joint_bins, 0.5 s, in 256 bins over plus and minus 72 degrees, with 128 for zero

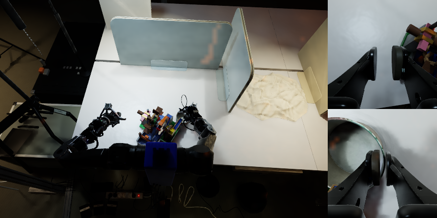R joints 47 18 -58 39 69 -33 -42, 406 -182 47, 24 -9 -97, -35 -94 0, 8. L joints -12 -71 34 110 -82 20 26, 319 271 238, 67 -19 -72, -9 -98 17, 21. Camera -200 -13 1278, 48 1 -88, 4 -100 1

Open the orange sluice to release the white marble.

118 149 136 180 119 108 114 64 161 143 129 128 158 119 82 109
